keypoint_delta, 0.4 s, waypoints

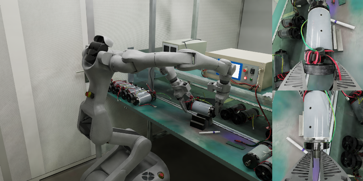R 542 683 1438, 3 97 23, 67 -19 71, 21. L 391 704 1594, 54 84 6, -62 44 -65, 101. Base. Camera 815, 0 34 94, 100 0 0

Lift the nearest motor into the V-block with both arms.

R501505501510498513491502492 L502502498528482525479516474 B500500500
